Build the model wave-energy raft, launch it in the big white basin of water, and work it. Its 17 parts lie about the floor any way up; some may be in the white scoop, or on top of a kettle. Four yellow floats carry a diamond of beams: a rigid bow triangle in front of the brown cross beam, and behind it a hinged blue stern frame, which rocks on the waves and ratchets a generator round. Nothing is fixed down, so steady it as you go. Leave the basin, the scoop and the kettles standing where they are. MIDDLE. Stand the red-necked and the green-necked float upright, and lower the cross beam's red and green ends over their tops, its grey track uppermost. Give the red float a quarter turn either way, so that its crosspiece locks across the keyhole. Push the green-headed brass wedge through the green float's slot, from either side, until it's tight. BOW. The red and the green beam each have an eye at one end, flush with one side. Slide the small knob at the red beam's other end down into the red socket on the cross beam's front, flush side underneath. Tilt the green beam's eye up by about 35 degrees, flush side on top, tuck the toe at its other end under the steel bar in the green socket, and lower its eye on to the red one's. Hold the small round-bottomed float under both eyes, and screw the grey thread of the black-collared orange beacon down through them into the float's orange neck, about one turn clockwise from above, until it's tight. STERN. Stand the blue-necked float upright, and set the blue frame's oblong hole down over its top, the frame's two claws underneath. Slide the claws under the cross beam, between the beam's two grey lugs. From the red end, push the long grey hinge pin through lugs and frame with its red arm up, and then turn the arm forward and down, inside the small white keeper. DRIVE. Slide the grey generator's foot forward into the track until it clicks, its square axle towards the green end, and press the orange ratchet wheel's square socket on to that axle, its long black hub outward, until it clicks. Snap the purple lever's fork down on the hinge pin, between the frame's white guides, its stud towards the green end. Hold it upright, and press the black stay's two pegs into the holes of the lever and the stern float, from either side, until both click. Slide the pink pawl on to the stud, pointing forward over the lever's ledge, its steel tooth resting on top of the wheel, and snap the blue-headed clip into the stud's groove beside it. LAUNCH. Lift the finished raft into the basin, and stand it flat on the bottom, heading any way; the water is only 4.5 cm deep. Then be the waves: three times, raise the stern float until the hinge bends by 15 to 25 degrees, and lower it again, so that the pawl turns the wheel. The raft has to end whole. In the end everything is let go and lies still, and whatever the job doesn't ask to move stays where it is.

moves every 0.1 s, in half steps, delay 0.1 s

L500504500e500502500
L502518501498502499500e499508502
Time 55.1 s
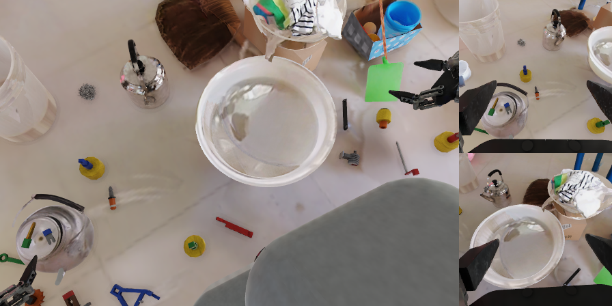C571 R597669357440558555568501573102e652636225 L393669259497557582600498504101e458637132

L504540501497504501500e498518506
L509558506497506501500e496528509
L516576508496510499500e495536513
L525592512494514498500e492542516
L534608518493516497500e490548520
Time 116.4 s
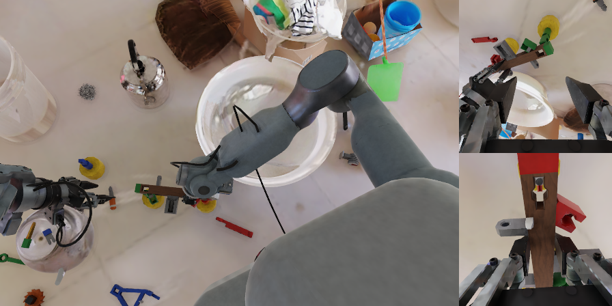C571 R463762304472596506490503401028e555647339 L418722298539589523422519559059e393607204

L531596469523506501500e500528478
L548594465527504498500e501530477
L561584459527500496500e502530473
L570564459529496492500e503528471
L572544457529494488500e505524472
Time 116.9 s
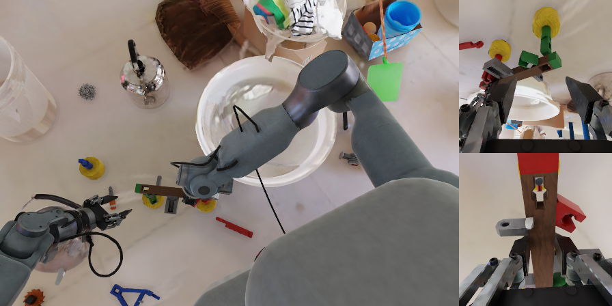C571 R463762304472596506490503401028e555647339 L428742293539580546423502563059e394613199

L565528459527490487500e506520474
L553514463522488487500e505516476
L543506467515488489500e505510481
L526502478507492492500e503506488
L513500490e501502496
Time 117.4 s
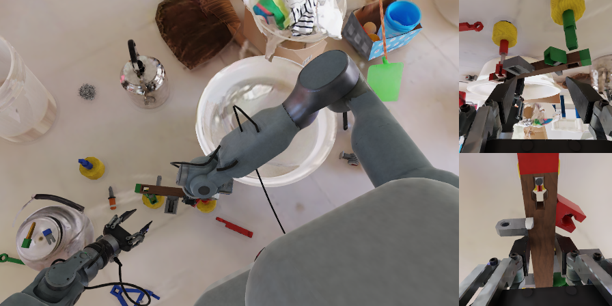C571 R463762304472596506490503401028e555647339 L440746286541566562417499556059e395617193

hold
hold
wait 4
R500510500
R500518500
R501522498
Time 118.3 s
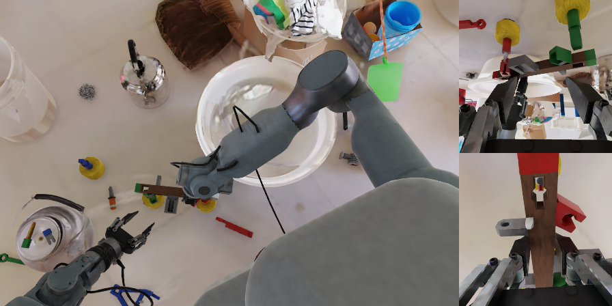C571 R462763305472596506490504401028e554647339 L440745286541566563417499556059e395617193

R499518497e483488500
R499514497e480484501
R499506502
R502508501
R502510501
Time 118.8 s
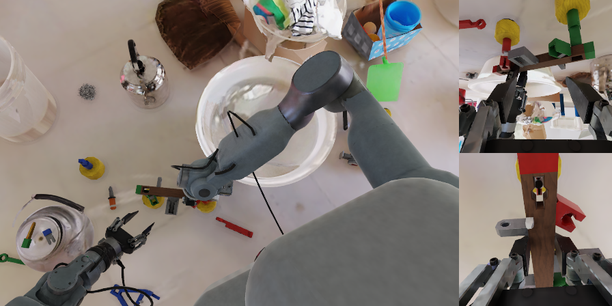C571 R462766304472596506490503401028e552647339 L440745286541566563417499556059e395617193

R502514501
R502514501
R503510499
R503504499
R500502500
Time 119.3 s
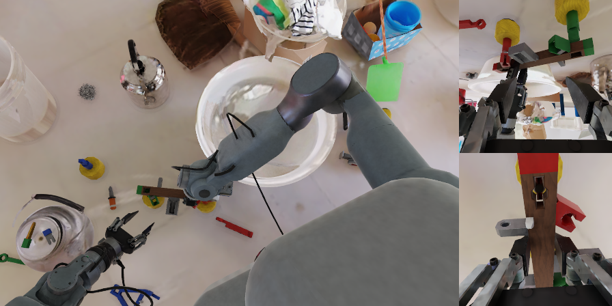C571 R462768304472596506490503401028e551647338 L440745286541566563417499556059e395617193

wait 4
R500512500
R500524500
R503520499
R502518501498500499490
R504520501
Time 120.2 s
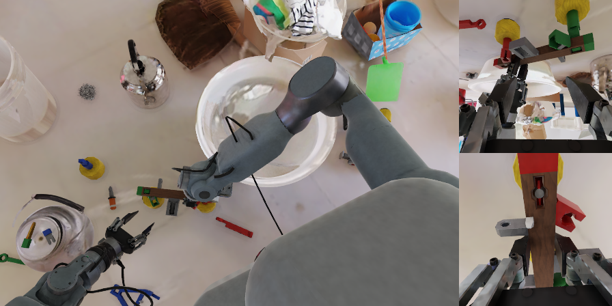C571 R462771304472596505490503401028e551649337 L440745286541566563417499556059e395617193

R503520503
R506516502
R504512501
R502512501
R504514501
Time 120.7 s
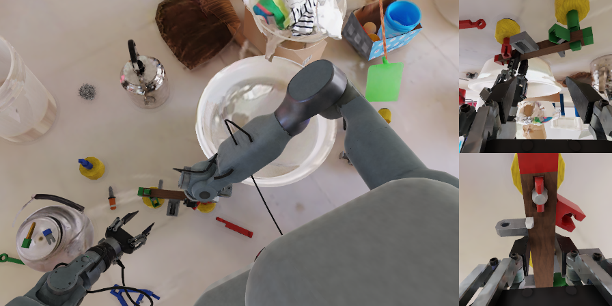C571 R462774304472596505490502400028e550650336 L440745286541566563417499556059e395617193

R504512501
R502512501
R504512501
R504508501
R504506501
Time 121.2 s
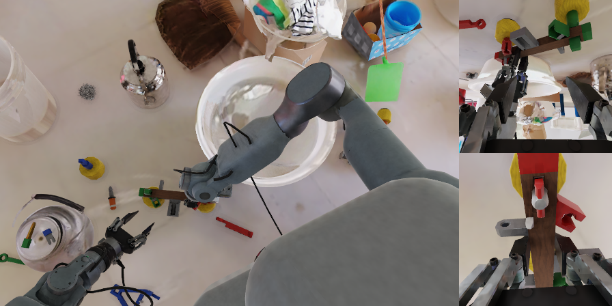C571 R462776304472596505490502400028e550652336 L440745286541566563417499556059e395617193

R504504501
R504504501
R504504501
R502504501
R502504501
R502504501
R504504501
R504504501
R504504501
R504504501
R504504501
R502502501
R500500500
R500500500498500499514
R500500500498500499511
R502500501500500500509
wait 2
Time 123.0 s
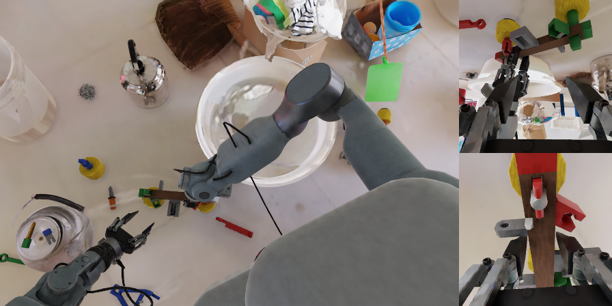C571 R462777304472596504490502400037e550651336 L440745286541566563417499556059e395617193

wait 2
R508474501
R515450500
R511442498500500500512
R509446495499500502512
R503468497499500502509
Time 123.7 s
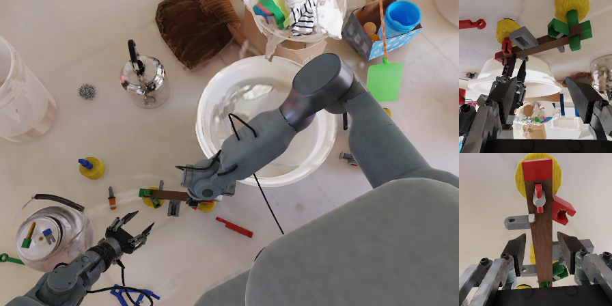C571 R465767304472596505490502401046e553647339 L440745286541566563417499556059e395617193

R501488498
hold
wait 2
R504468500e503472510
R520412497e511420528
R526398499e514406529
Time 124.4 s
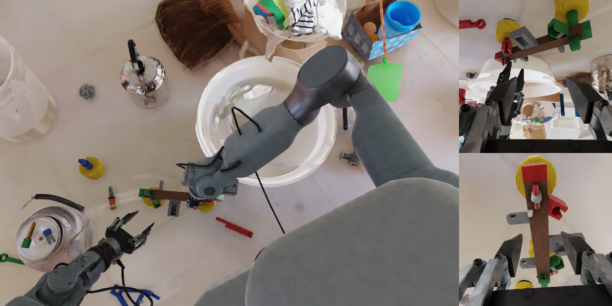C571 R467761303472596504489501401049e555643340 L440745286541566563417499556059e395617193

R515440500e509444516
R507484498
hold
hold
hold
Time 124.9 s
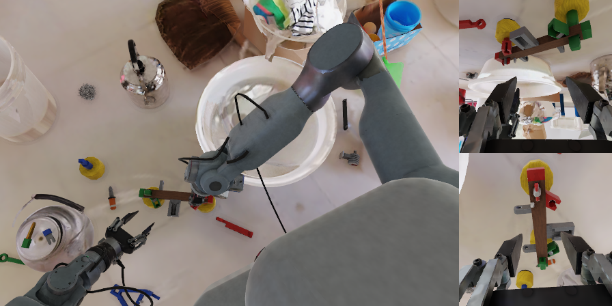C571 R469751303472596504490502400049e558631344 L440745286541566563417499556059e395617193

R511500515e509490504
R540494552505498498500e534466511
R578484597510496497500e569436521
R616470625510496495500e604410519
R648456631509498493500e630394508
R666444614507500494500e647390491
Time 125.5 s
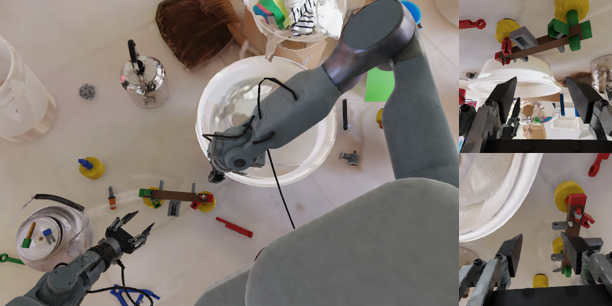C571 R487747323473596509493507401049e573619346 L440745286541566563417499556059e395617193

R668436581501502496500e655396471
R656436542496504499500e654412453
R627440509491504501500e641434441
R596450484490502505500e620458440
R563462475491502507500e591476448
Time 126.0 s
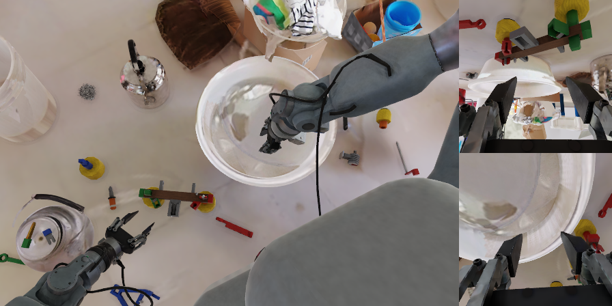C571 R526731337474596507491505401049e610598338 L440745286541566563417499556059e395617193

R535478477494500504500e554488467
R513490490e520496486
R503498497
hold
hold
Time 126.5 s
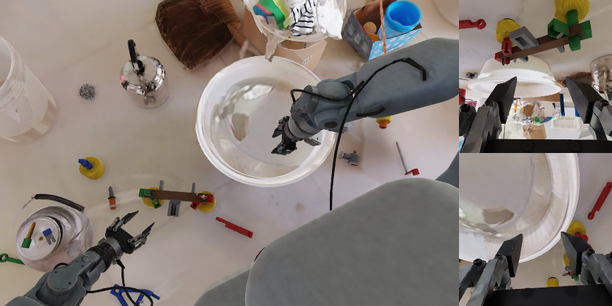C571 R530728334472596505491502400049e620595332 L440745286541566563417499556059e395617194

hold
L500500504e499500502
L498500516500496500500e497500514
L496502533498492499500e493500529
L494504547496488500500e491500544
L495504562494486500500e490500558
L499504573492484499500e491498572
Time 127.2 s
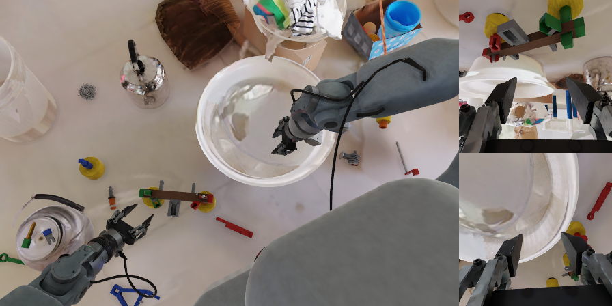C571 R530728334472596504491502400049e620595332 L439746295536568564412501548059e393617203

L504506579489484500500e493498583
L507510580487482501500e498496592
L514512579485480500500e504496600
L524516570482482502500e510494607
L532520560478484502500e517492610
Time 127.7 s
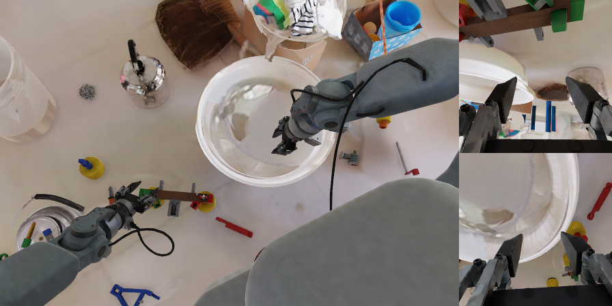C571 R530728334472596504491502400049e620595332 L441750314525576560405507530059e394616226

L543522549475484503500e525492611
L550522537474486505500e534490612
L560520521472488506500e541488610
L564520508469490507500e549488605
L569516495469494507500e553488600
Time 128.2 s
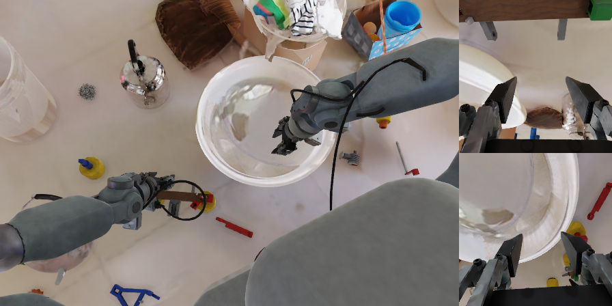C571 R530728334472596504491502400049e620595332 L454756321514590541401509514059e402614253

L567514481469496509500e559486592
L566510470469498509500e560488583
L566504463470500510500e561488575
L558502461475500509500e559490564
L553498458477502508500e556490554
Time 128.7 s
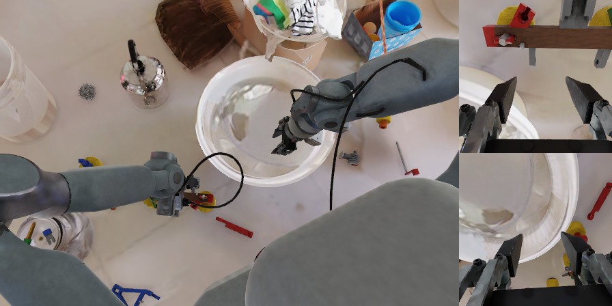C571 R530728334472596504491502400049e620595332 L470759312505599515400504508059e417611274

L542496458477502508500e549492545
L535494464482504508500e540494535
L527496476488502504500e529496524
L515498484493502502500e516496513
L504498495e507498505
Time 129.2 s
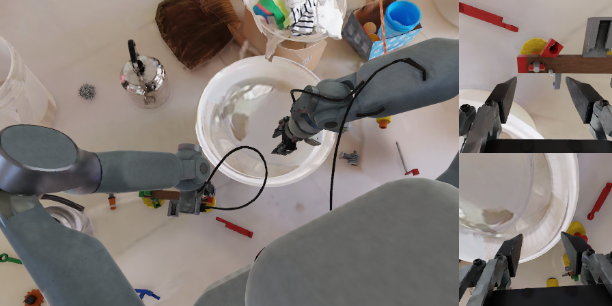C571 R530728334472596504491502400049e620595332 L478759304501600501400501510059e426610282

L498500499
hold
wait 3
L502510501500500500485
L504518501501500503485
L506524502501500503489
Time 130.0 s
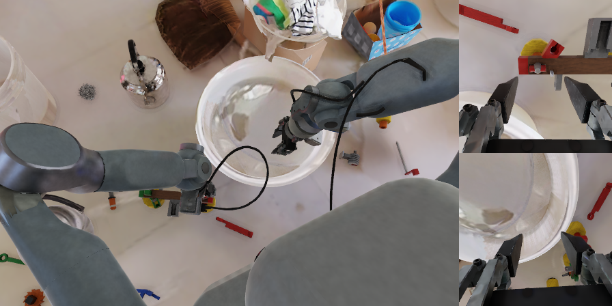C571 R530728334472596504491502400049e620595332 L478760304500600500400500510048e426611283

L504516500e480540486
L499516502500500500492e470542478
L504516500501498498493
L506516502501498498495
L501516503
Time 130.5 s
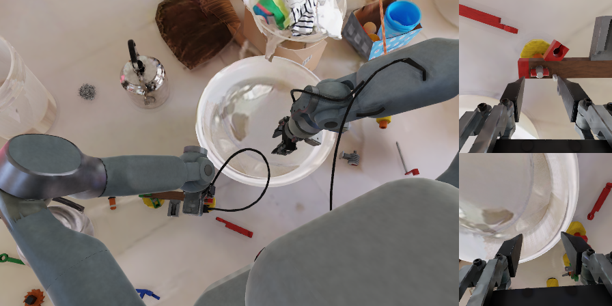C571 R530728334472596504491502400049e620595332 L479764304499600500400499510039e424618281

L501514503e487530489
L502512501e486532486
L503508499
L501508503
L499508502
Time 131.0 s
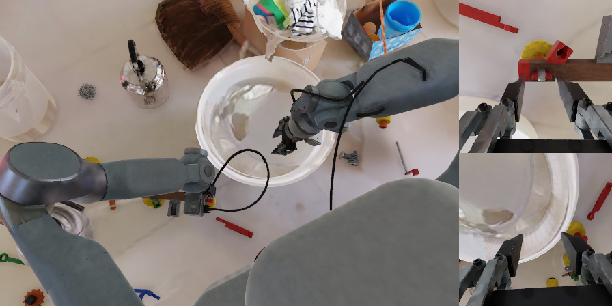C571 R530728334472596504491502400049e620595332 L479767304500600501400500509039e423623280

L500510500e491524490
L502512501e490526487
L500512500
L500510500
L500510500
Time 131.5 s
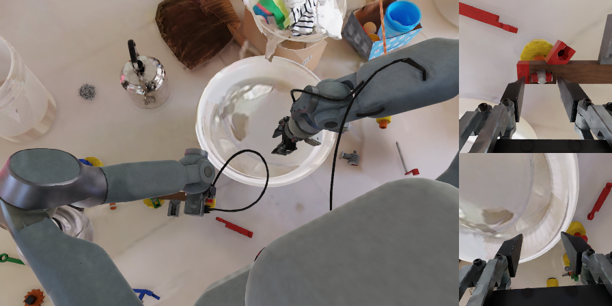C571 R530728334472596504491502400049e620595332 L479769304500600501400500509039e422626279

L500510500
L500512500e493522491
L500512500e492524488
L501508498500500500461
L501502503502500501461
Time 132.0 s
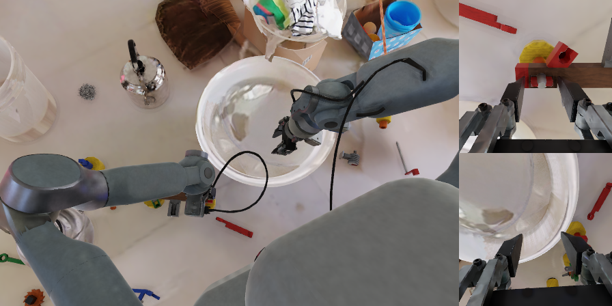C571 R530728334472596504491502400049e620595332 L479772304500600501400500510027e421630277

L499500502502500501473
L499500502500500500476
L499500502500500500476
L499500502500500500476
hold
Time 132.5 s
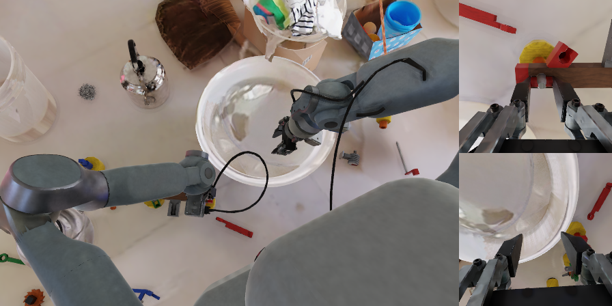C571 R530728334472596504491502400049e620595332 L479772304499600501400499510025e421630277

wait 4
L500498500
hold
L500496500
L500496500
L503496499e491508490
L503496499500510500490e493508491
L503500497500520500490
L503500497500522500490
L501498496500520500490
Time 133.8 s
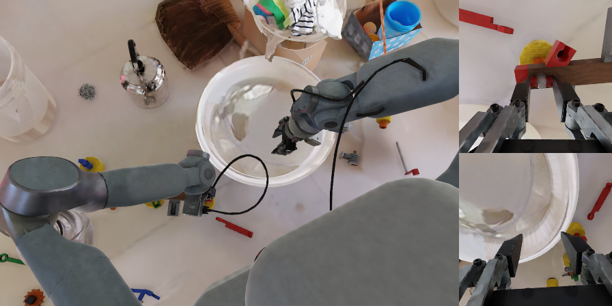C571 R530728334472596504491502400049e620595332 L479771304499600501402499520025e421630277

L501498498498518499490
L503498499498518499490
L502498501500518500490
L500498500500520500490
L500498500500522500490
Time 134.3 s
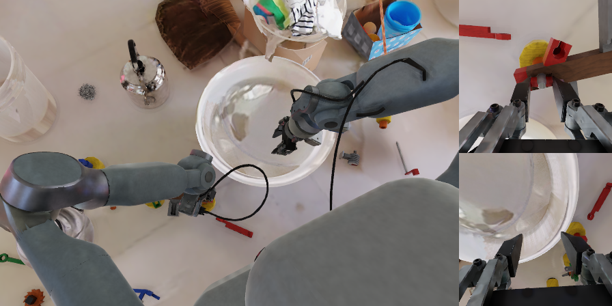C571 R530728334472596504491502400049e620595332 L479771304500600501407499536025e422628278

L500498500500522500490
L501500498500526500490
L501500498500528500490
L501498498500534500490e522474521
L499498497500538500490e527470525
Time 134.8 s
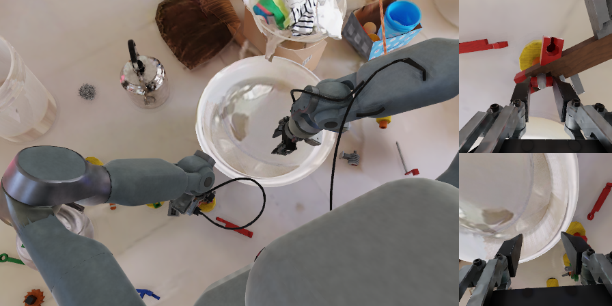C571 R530728334472596504491502400049e620595332 L479771304501600501419500558025e425625281

L498498499499540502490
L498500499499540502490
L498500499500538500490
L496500500500538500490
L497500501502540501490
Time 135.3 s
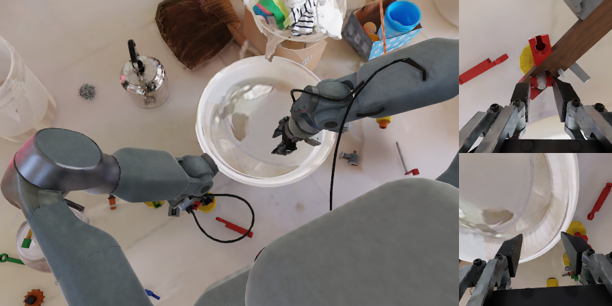C571 R530728334472596504491502400049e620595332 L479771303501600501444500583025e431620286

L499500502502540501490
L501500498500538500490
L501500498499538502490e509494506
L500500500500540500490e502500501
L502500501500538500490
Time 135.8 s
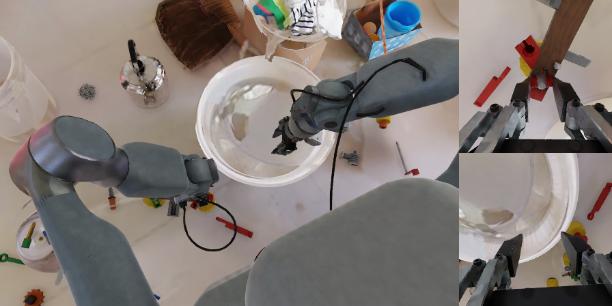C571 R530728334472596504491502400049e620595332 L479771303501600501475499597025e435616289

L499500502500538500490
L501500503500540500490e504498501
L500500500500522500490e490506494
hold
hold
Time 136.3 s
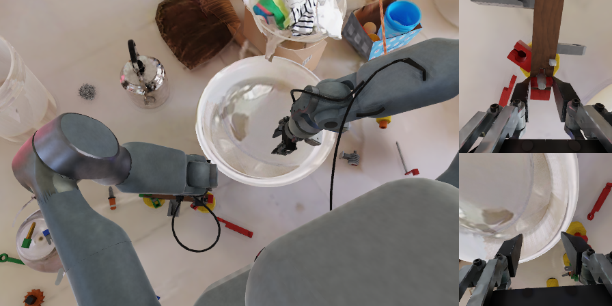C571 R530728334472596504491502400049e620595332 L479771303501600500502500600025e437615290

hold
L502500501500500500514
L502500501500500500511
L500500500500500500509
hold
hold
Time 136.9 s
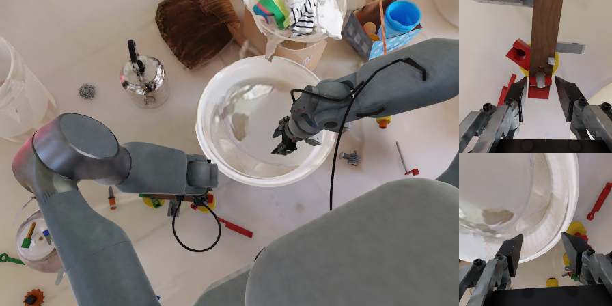C571 R530728334472596504491502400049e620595332 L479771303501600501502499600034e436615290

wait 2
L498490499
L500476500
L500468500e469488481
L502468501e464492477
L504472500
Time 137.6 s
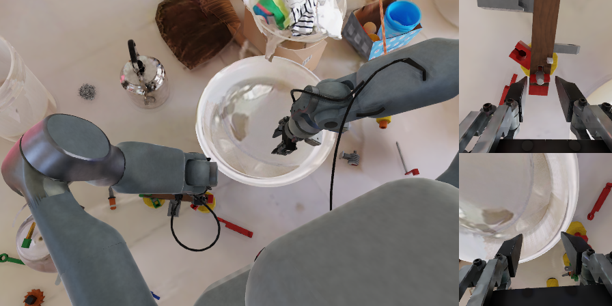C571 R530728334472596504491502400049e620595332 L478767303500600500502500600034e434612288

L506470500501500498516
L501468503501500498515
L502472501500500500511
L502482501e488494491
L503492499e490502494
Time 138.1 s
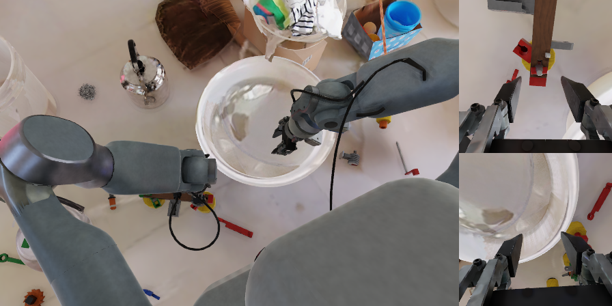C571 R530728334472596504491502400049e620595332 L478760304500600501502499600049e430609286

L504498500
L505500498
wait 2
L492498503501498498500e493498495
L464496516502490501500e477494482
L420490533504480501500e456488465
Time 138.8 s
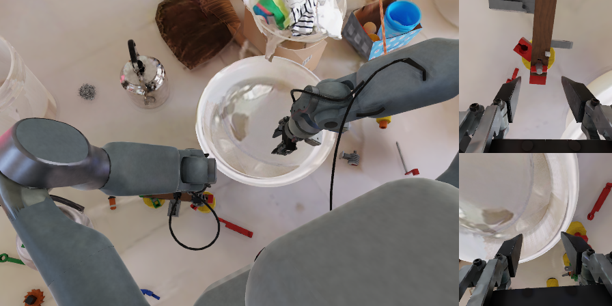C571 R530728334472596504491502400049e620595332 L476760304501600501499499600049e426609282

L378484549506468502500e438482446
L340476551506458500500e424478425
L309468543508452501500e415476404
L284462531511446500500e413478387
L268458510511442498500e416480368
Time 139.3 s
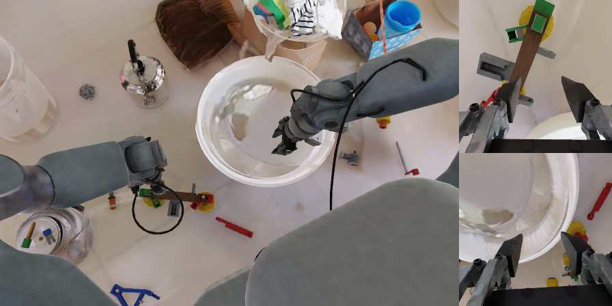C571 R530728334472596504491502400049e620595332 L437754313500600506464494593049e409605262

L258454483512438496500e424486354
L260454454515438495500e436492344
L270456423515438495500e452500337
L291462397514440492500e466510339
L316472383514444491500e481518345
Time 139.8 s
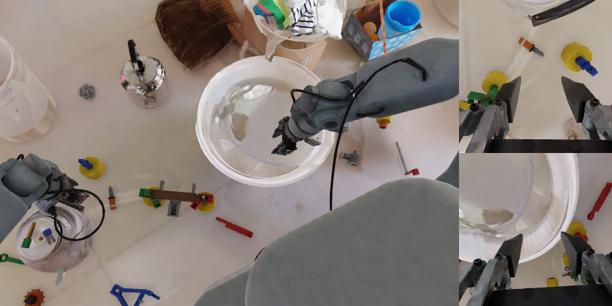C571 R530728334472596504491502400049e620595332 L386744302500599516424490564049e395604229

L342480372514448491500e495524354
L371490368514452491500e506526369
L402496378512460492500e513528389
L429502395509468493500e516526410
L451502423509476495500e515520435
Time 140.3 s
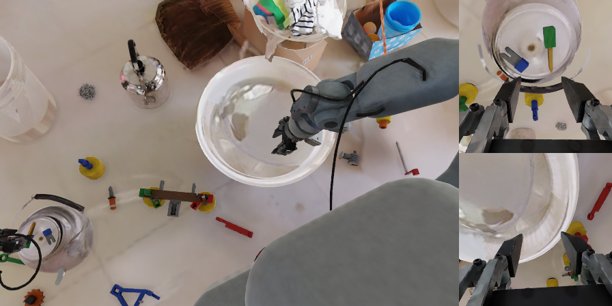C571 R530728334472596504491502400049e620595332 L352742268500596527403493525049e395610195

L472500457505486498500e510512463
L487498484e504504484
L496498499
L497498501
hold
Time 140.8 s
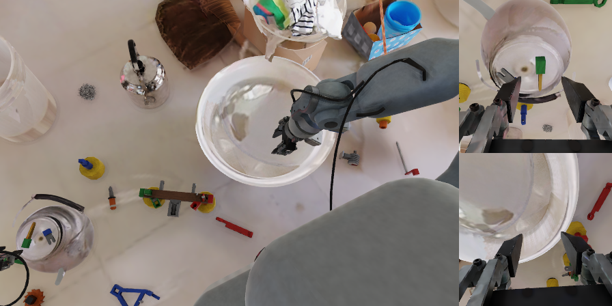C571 R530728334472596504491502400049e620595332 L349742262500596529402494519049e396612189

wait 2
L499510504501500498487
L497522507501500496487
L497528507499500497491
L497532503497498497500
L499530508
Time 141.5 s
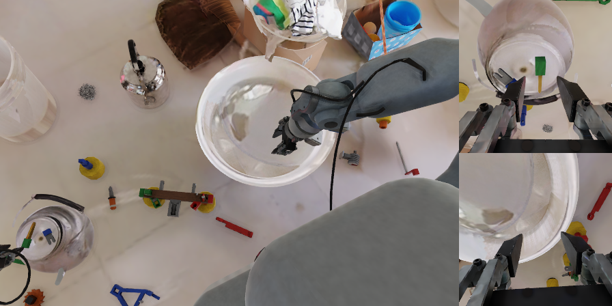C571 R530728334472596504491502400049e620595332 L349747265502595530402497518038e394612195

L497522503499500497500
L499522504
L498526506
L499530508498500499500
L499522504
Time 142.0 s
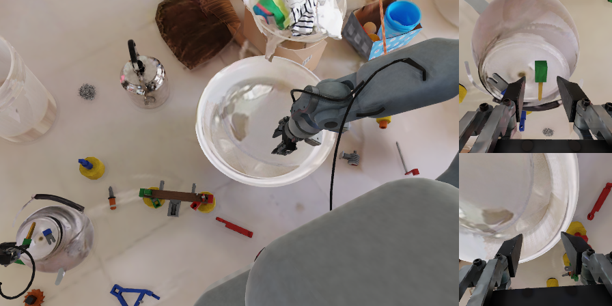C571 R530728334472596504491502400049e620595332 L349752266504595530402498517038e393613203

L499520504
L500522506
L502524507
L500520504
L499512502500500500462
